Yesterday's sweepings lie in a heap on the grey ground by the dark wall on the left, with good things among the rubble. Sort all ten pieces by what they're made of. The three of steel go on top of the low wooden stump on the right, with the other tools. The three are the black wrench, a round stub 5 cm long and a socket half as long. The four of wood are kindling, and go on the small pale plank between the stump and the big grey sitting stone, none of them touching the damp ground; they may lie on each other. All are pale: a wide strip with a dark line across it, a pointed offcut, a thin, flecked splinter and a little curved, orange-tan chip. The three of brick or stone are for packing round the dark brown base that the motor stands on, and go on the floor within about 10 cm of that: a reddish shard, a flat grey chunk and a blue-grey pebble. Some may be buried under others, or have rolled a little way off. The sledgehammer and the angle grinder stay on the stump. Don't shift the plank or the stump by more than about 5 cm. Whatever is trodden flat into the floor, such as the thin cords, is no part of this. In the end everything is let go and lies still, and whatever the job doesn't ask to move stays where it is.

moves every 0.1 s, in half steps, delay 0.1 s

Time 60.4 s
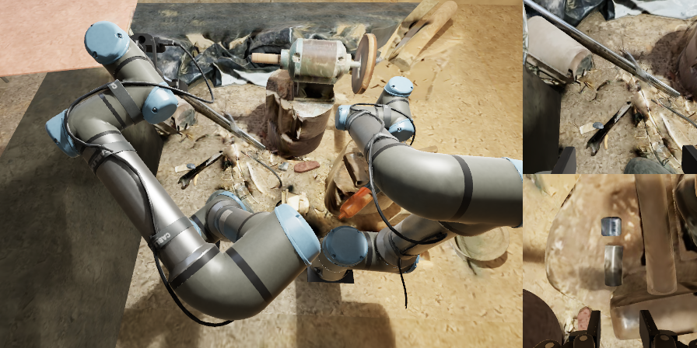C562 R602731401500600499507499400036 L434654397504589546600499493087

R349508487498510500500
R347514494498510500500
R348520500498512500500
R348528508498510500500
R349532514498510500500
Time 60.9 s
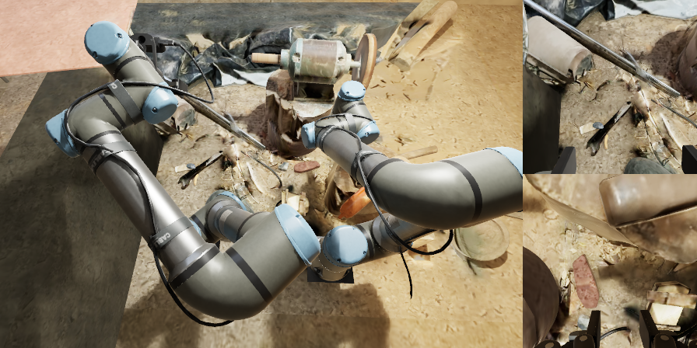C562 R567735400500600498499498400036 L434654397504589546600499493087

R351538519498510500500
R353540523498512502500
R353542527498510502500
R353542527498510500500
R353542527498510500500
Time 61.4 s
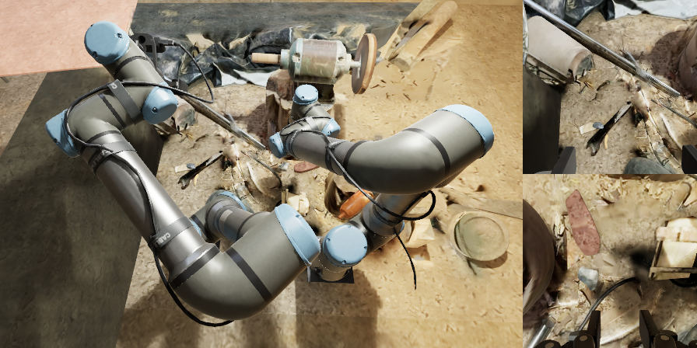C562 R533744404499600496490496401036 L434654397504589546600499493087

R353542525498512500500
R353542525498510500500
R351542527498510500500
R351542527498510500500
R351542525498510502500
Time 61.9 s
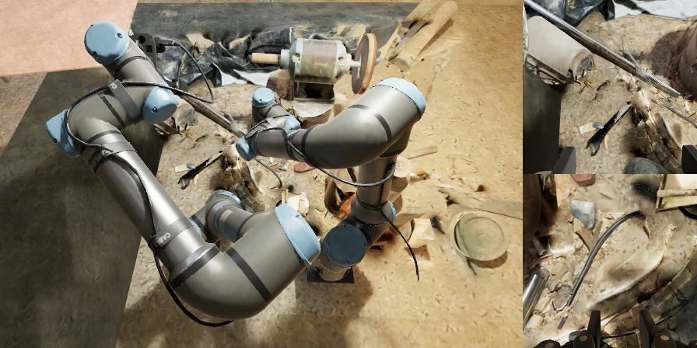C562 R499754410499600494482494402036 L434654397504589546600499493087

R353542521498510500500
R353544521498510500500
R353544517498512500500
R353544515498510500500
R353542513498510500500
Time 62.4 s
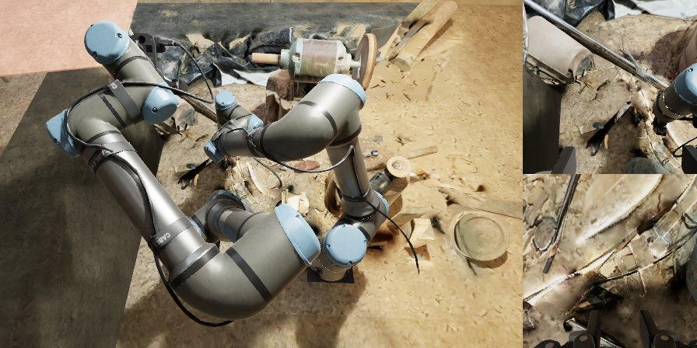C562 R466764415498600493474492404036 L434654397504589546600499493087

R351542513498510500500
R358542509498508500500
R364540507
R384536503
R396530505
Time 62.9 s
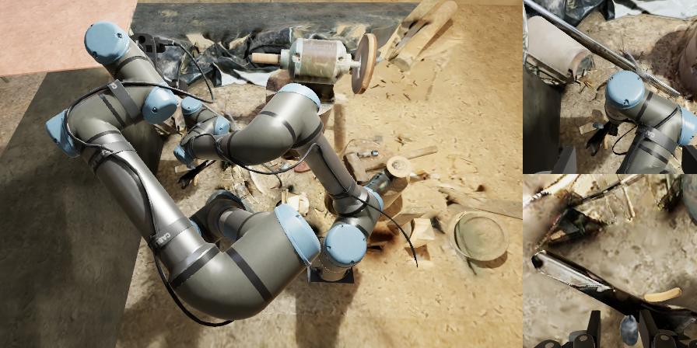C562 R433774418498600492468491406036 L434654397504589546600499493087

R418524503
R428520503
R460512501
R482504499
hold
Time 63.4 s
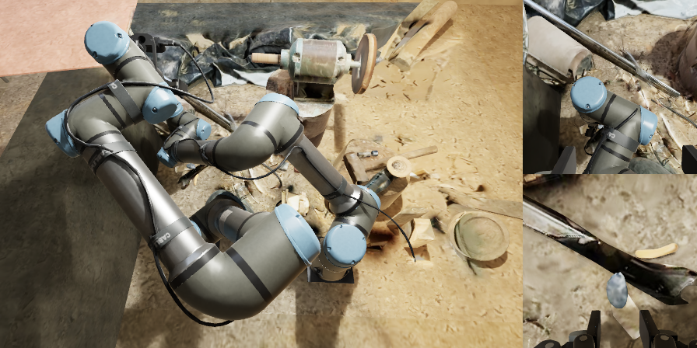C562 R417779418498600492468491406036 L434654397504589546600499493087

hold
R498528496500502500505
R498558494500502500505
R498576492500502500505
R498572494
R498558494
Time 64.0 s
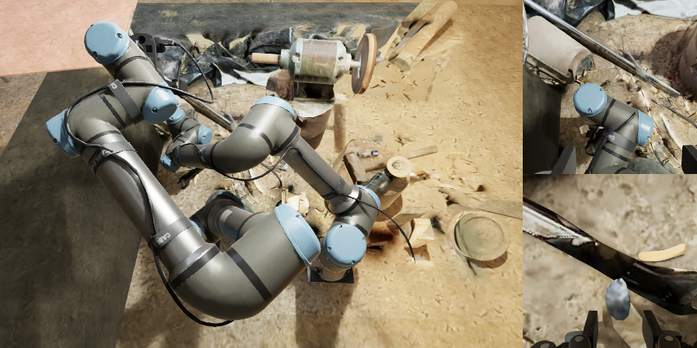C562 R417788418497600492467491406041 L434654397504589546600499493087

R500546496
R498526498
R498518498
R498514498
R498514498
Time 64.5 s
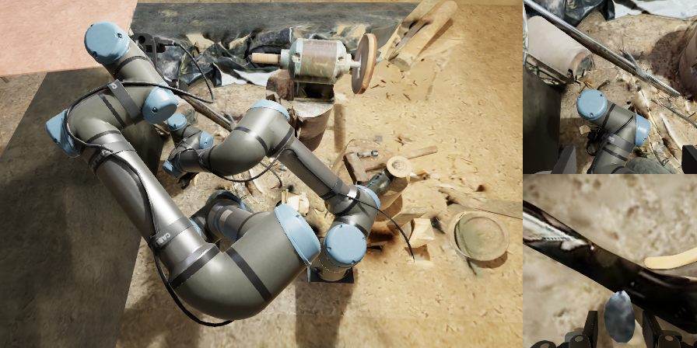C562 R417796417498600492467491406041 L434654397504589546600499493087

R498508500500500500460
R498504500500500500460
R498500500500500500460
R500502500500500500477
R500500500500500500477
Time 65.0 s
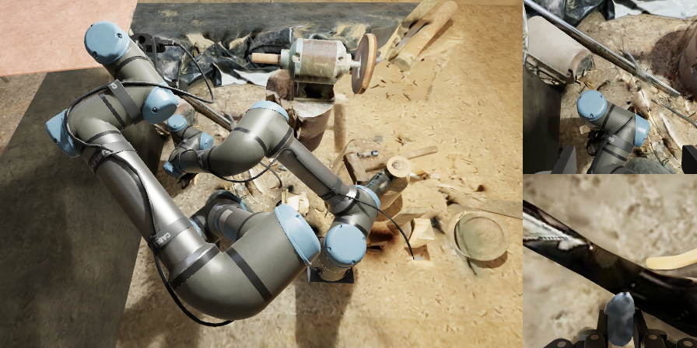C562 R417798417498600492467491406023 L434654397504589546600499493087

R500500500500500500477
R500484500
R500466500
R500436500
R498418500
R514398499
R528392498
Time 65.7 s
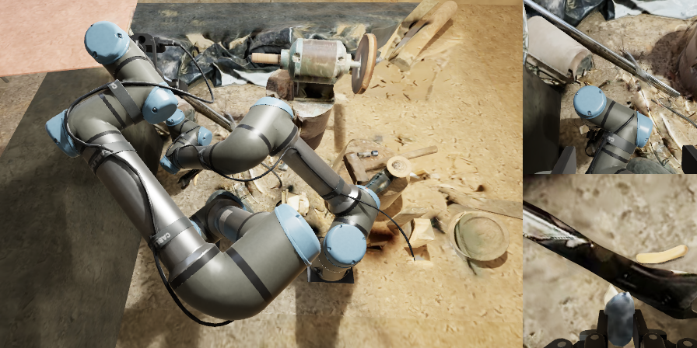C562 R417786417498600491467491406022 L434654397504589546600499493087

R554408499
R570430500
R576458499
R570468500
R542484499
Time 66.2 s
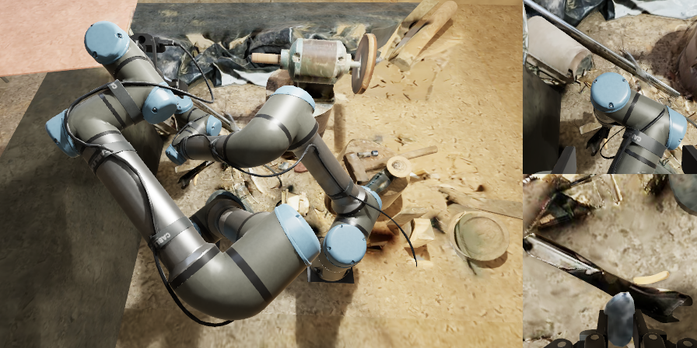C562 R430770416498600491467491406022 L434654397504589546600499493087

R518490501
hold
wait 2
R534496502502500500490
R568494502504502500490
R615492505508508498490
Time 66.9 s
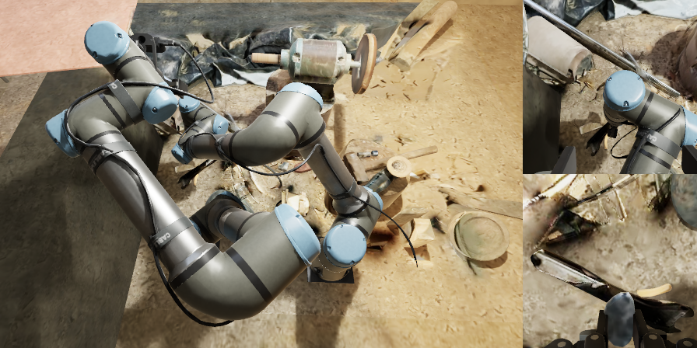C562 R437768416498600492467492406022 L434654397504589546600499493087

R633490506510512495490
R651492507512514495490
R653494506512514495490
R657500508512516495490
R657506508512516493490
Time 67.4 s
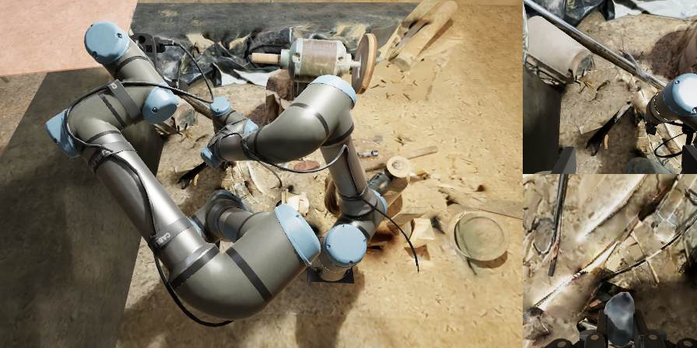C562 R469767417501600500458500409023 L434654397504589546600499493087

R655518508512514493490
R653528508512514493490
R645544511510514495490
R639556513510514495490
R607576517508510496490
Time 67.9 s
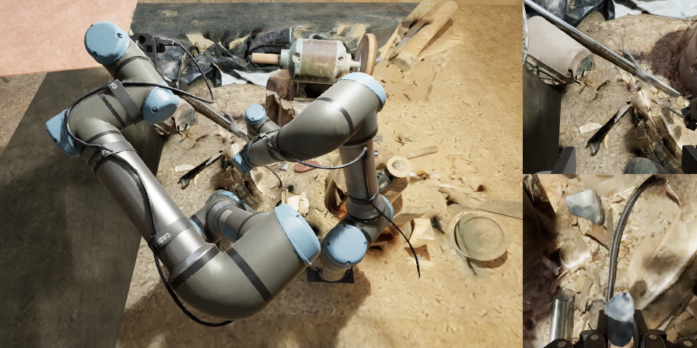C562 R504773419506599509448510415023 L434654397504589546600499493087

R581592519506506496490
R543594519
R525586516
R507568516
R503554512
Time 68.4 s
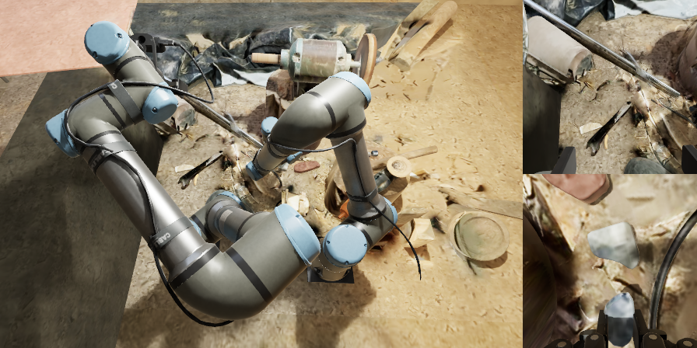C562 R518792424508599512445514418023 L434654397504589546600499493087

R501536508
R500526506
R500512504
R500506502
R500502500500500500514
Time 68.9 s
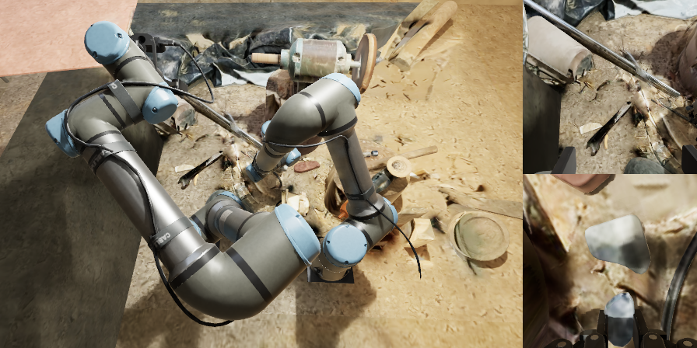C562 R518798425508599512445514418023 L434654397504589546600499493087

R500502500500500500511
R500502500500500500511
hold
hold
hold
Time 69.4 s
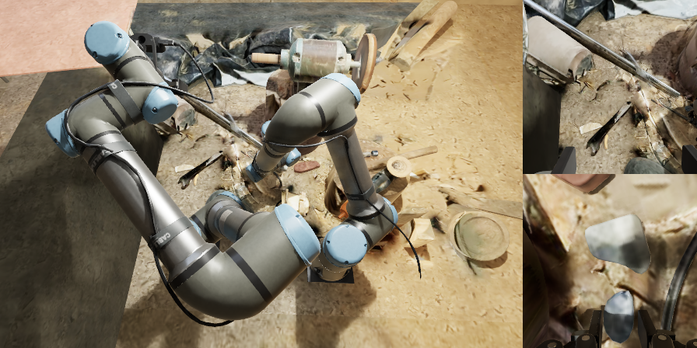C562 R518799425508599512445514418033 L434654397504589546600499493087

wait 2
R498468496
R496434492
R477394487500498500500
R459380485498494500500
R417392483496482502500
R387414485496470502500
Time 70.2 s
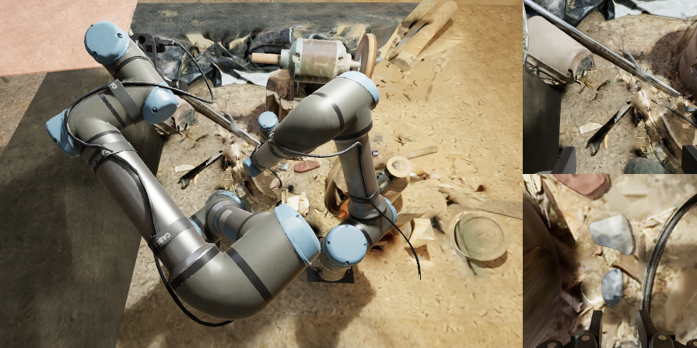C562 R513781423508599511447513416033 L434654397504589546600499493087

R359446487494464502505
R353458487494464500505
R349478489494464500507
R349492487494462500500
R349508489494464500500
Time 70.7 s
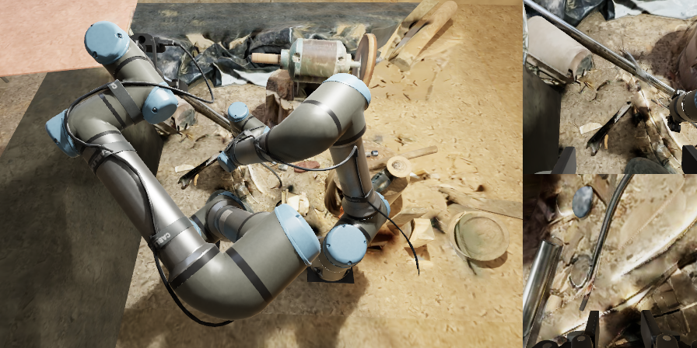C562 R481769420504600508472509404039 L434654397504589546600499493087

R349514489494464500500
R351522491494464500500
R353526491494462502500
R353530491494464500505
R353530489494464500505
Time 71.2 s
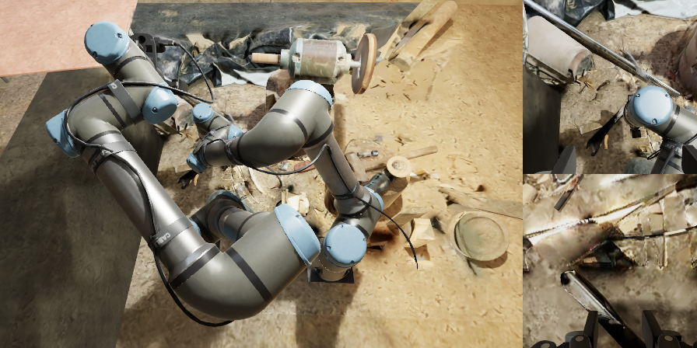C562 R447774418501600504501504400040 L434654397504589546600499493087

R359530491494466500500
R367530490494466500500
R385526493496478500500
R397522492498488500500
R419518493
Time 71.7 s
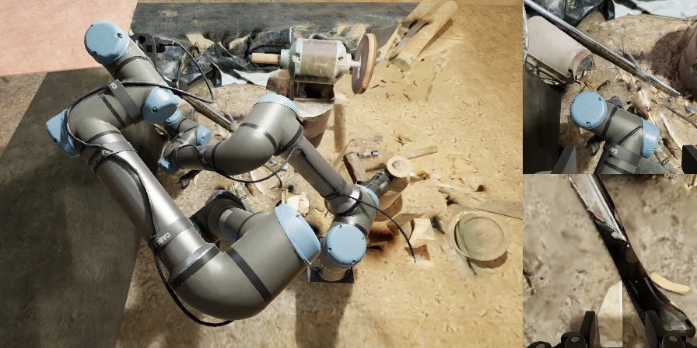C562 R416780417500600500525500403045 L434654397504589546600499493087

R430516494
R462510496
R484504497
hold
hold
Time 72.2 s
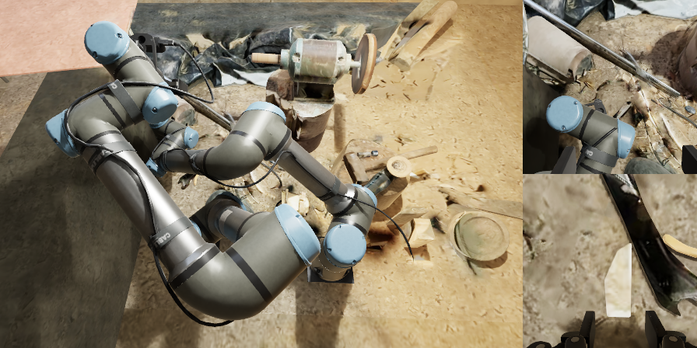C562 R405782416500600500526500403045 L434654397504589546600499493087

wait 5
R498528500
R496560498
R496578498
R496572498
R498552500
R500540500
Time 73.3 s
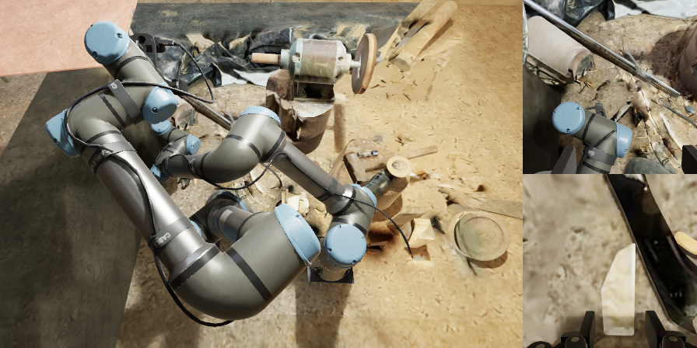C562 R405794415500600500526500403045 L434654397504589546600499493087

R500526500
R500522500
R500516502
R500516502
R500512502500502500460
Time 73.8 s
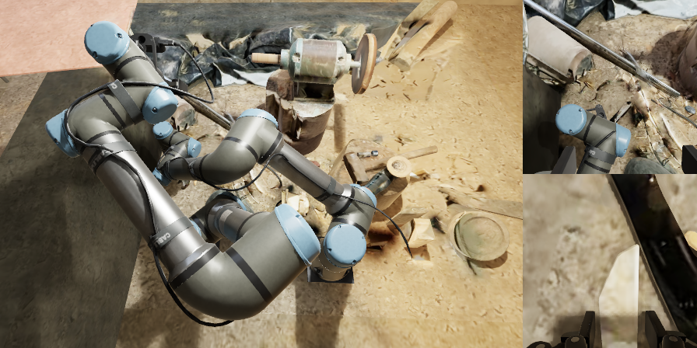C562 R404799415500600500526500403045 L434654397504589546600499493087

R500508500500502500460
R500504500500502500460
R502504500500500500470
R502504500500500500470
R502504500500500498470
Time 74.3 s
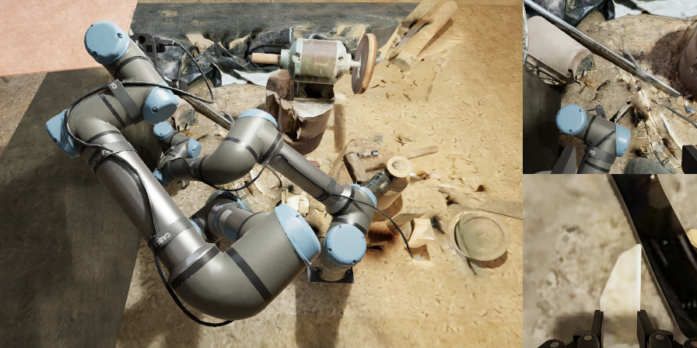C562 R404800415500600500525500403030 L434654397504589546600499493087

R502486500
R502468500
R500434500
R500414500
R512394499
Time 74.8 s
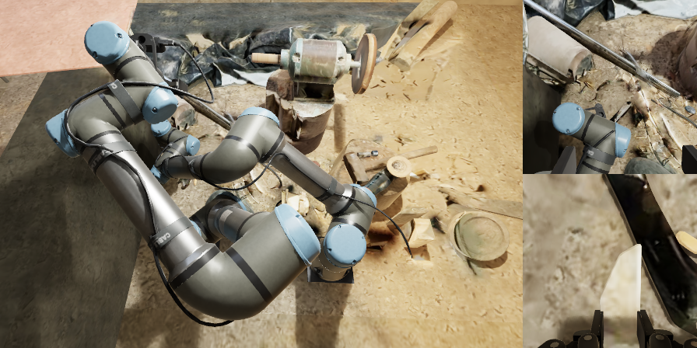C562 R405792415501600500525500403030 L434654397504589546600499493087

R524386498
R552402499
R570424500
R580456499
R574468499
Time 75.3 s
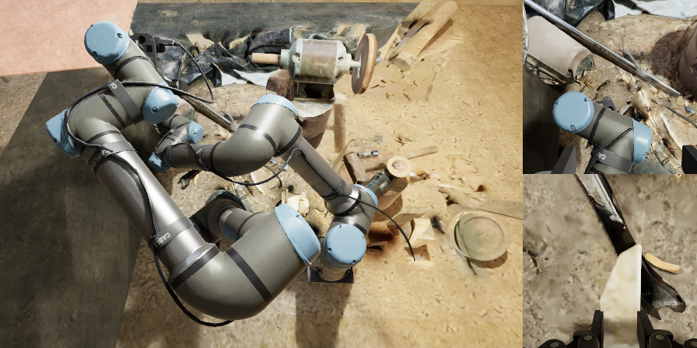C562 R414771415501600500525500403030 L434654397504589546600499493087

R546486501
R518494501
hold
hold
R534500496500494502490
R565498490500490500490
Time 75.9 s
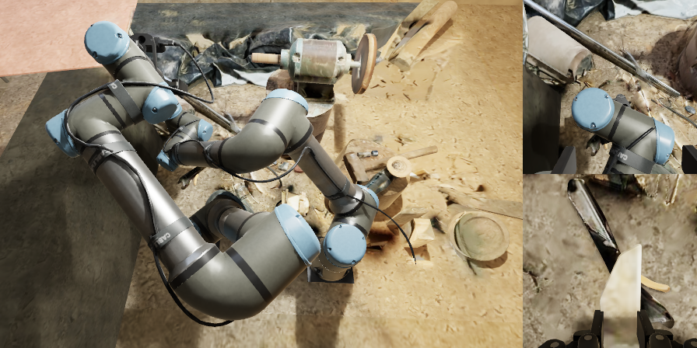C562 R422768414500600500525500403030 L434654397504589546600499493087

R609494483500478500490
R625492480500468500490
R645492477500460502490
R647492475500458500490
R648494471500458500490
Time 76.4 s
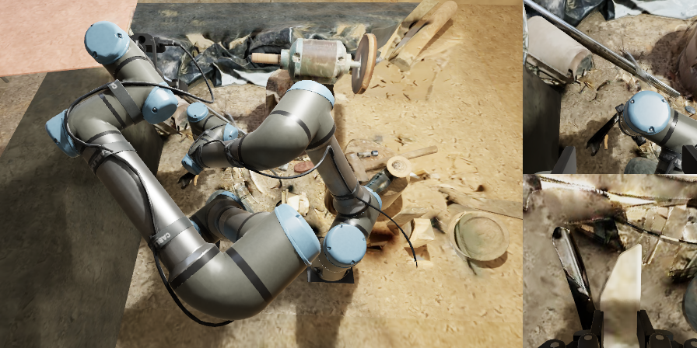C562 R449767410500600500546500411030 L434654397504589546600499493087

R648494467500458500490
R646496461500458500490
R645498455500458500490
R641500445500456500490
R638502439500456500490
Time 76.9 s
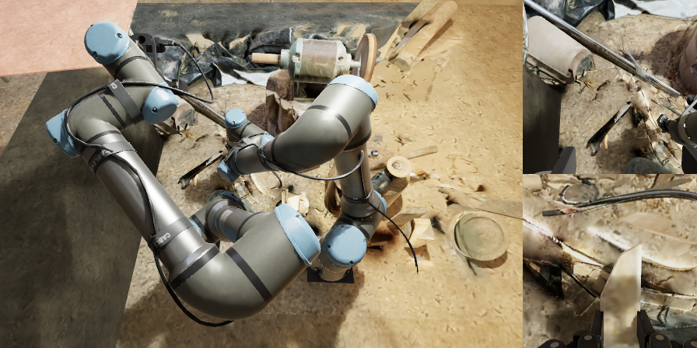C562 R483767401500600500573500432030 L434654397504589546600499493087

R634504431500456500490
R632506428500458500490
R629508422500458500490
R627508422500458500490
R627510420500458500490
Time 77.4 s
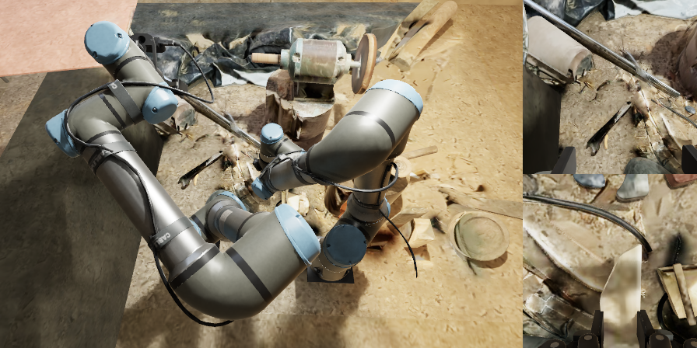C562 R514768384500600500592500461030 L434654397504589546600499493087

R627510420500458500490
R623516420500468500490
R619520422500478500490
R594546438500490500490
R573568453
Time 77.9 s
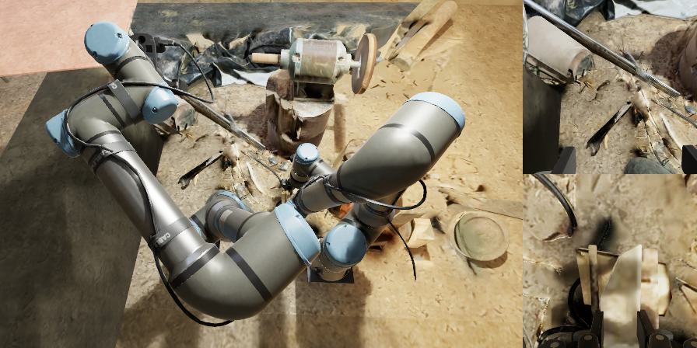C562 R542772366500600500599500486030 L434654397504589546600499493087

R541582475
R523578487
R506564496
R504552496
R502534498
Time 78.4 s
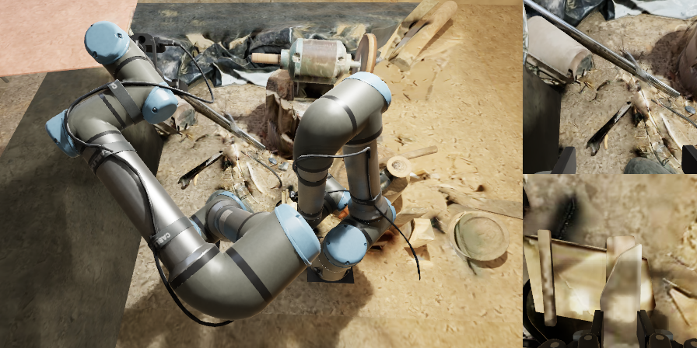C562 R549788361500600500599500487030 L434654397504589546600499493087

R500524500
R500510500
R500504502
R500500500
R500500500
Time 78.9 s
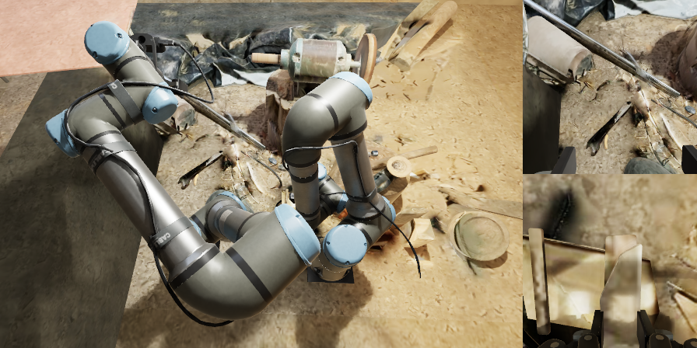C562 R549791361500600500599500487030 L434654397504589546600499493087

R500494500
R502496500
hold
hold
hold
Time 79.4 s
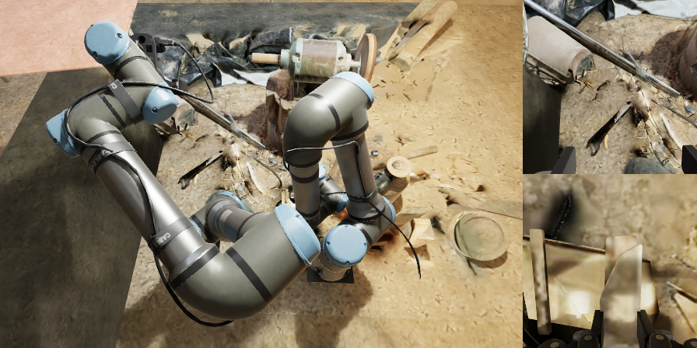C562 R549791361500600500599500487030 L434654397504589546600499493087

hold
R500500498500500500514
R500500498500500500511
R500500500500500500511
R500500500500500500505
hold
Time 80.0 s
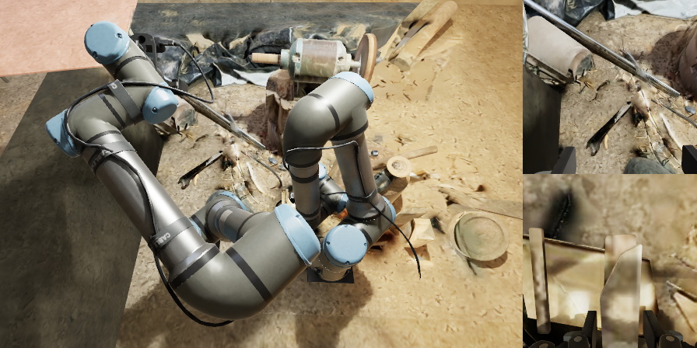C562 R550791361500600500599500487042 L434654397504589546600499493087

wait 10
R500466500
R500430500
R479392513
R460382527
R413412556502512502500
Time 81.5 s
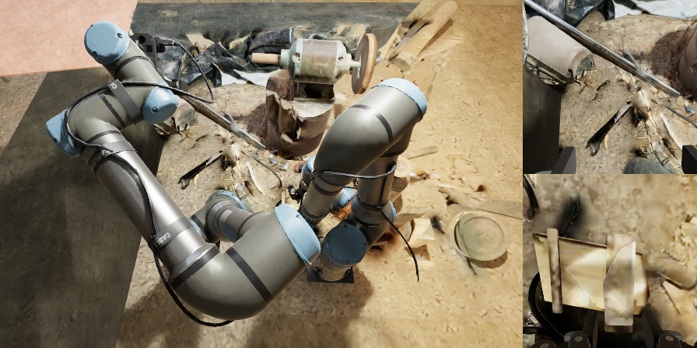C562 R548778362501600500599499487041 L434654397504589546600499493087

R386452573500522500500
R367488583500528500500
R367490583500528500500
R367494583500528500500
R367494585500528500500
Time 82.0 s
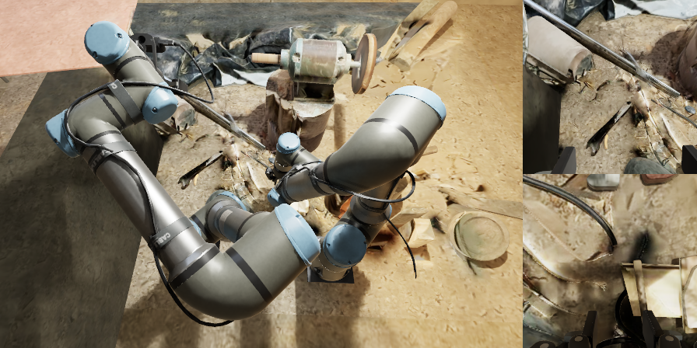C562 R521768378500600500595500470041 L434654397504589546600499493087

R367498583500526500500
R365500579500526500500
R362504573500528500505
R360508569500528500505
R358516561500528500506
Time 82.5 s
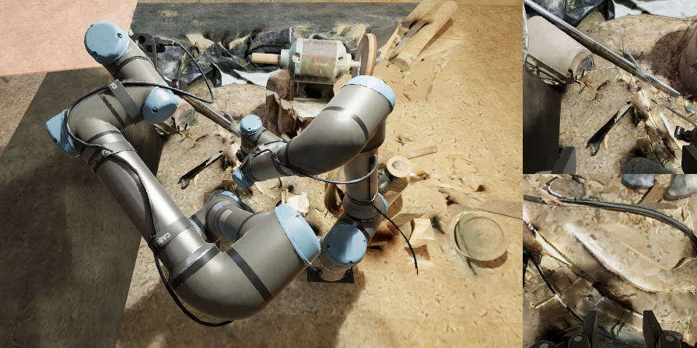C562 R490768397500600500586500449044 L434654397504589546600499493087

R355520557498526500500
R355528547498528500500
R354532543500528500500
R360538535500526500500
R366538532500524500500
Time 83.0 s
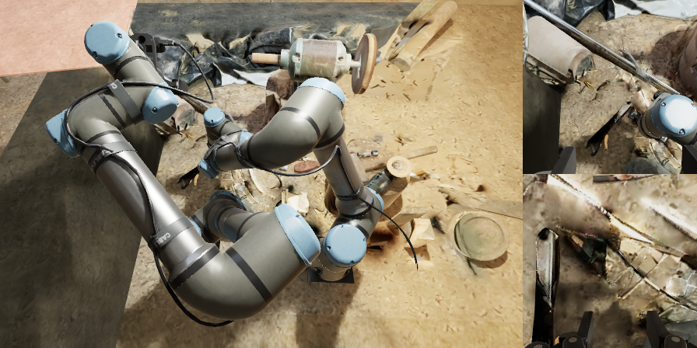C562 R456773409500600500573500432048 L434654397504589546600499493087

R381534526500516500500
R395530521500506500500
R417526515
R431522514
R462514506
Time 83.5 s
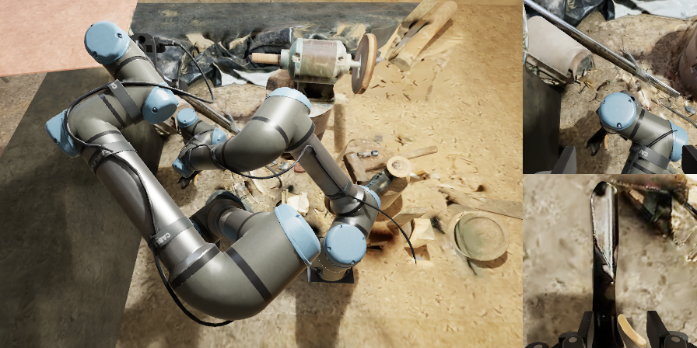C562 R431780414500600500567500426048 L434654397504589546600499493087

R484506503
hold
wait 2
R498530500
R496556500
R496572500
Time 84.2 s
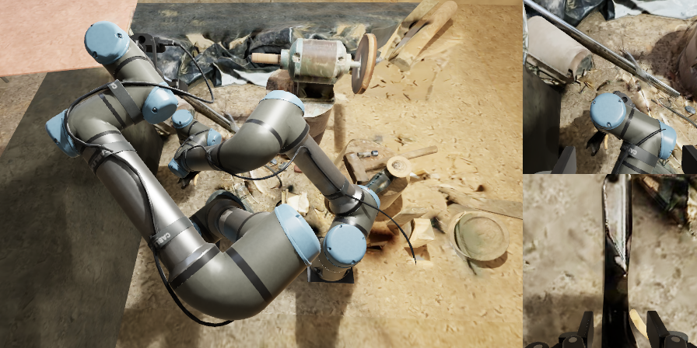C562 R427784415500600500567500426048 L434654397504589546600499493087

R496564500
R498552498
R498540498
R500526500
R500518502
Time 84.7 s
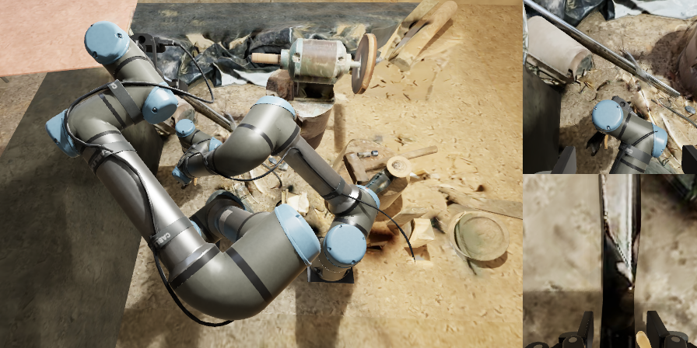C562 R427797414500600500567500426048 L434654397504589546600499493087

R500512502
R500512500
R500512500
R500512502
R500508502500500500460
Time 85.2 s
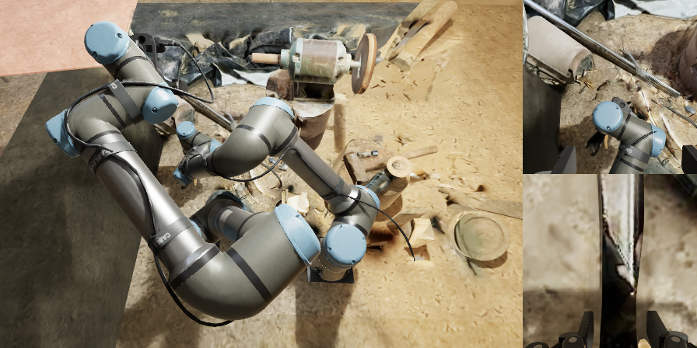C562 R427800414500600500567500426048 L434654397504589546600499493087

R500504502500500500460
R500500500500500500460
R500502500500500500469
R500500500500500500469
R500500500500500500469
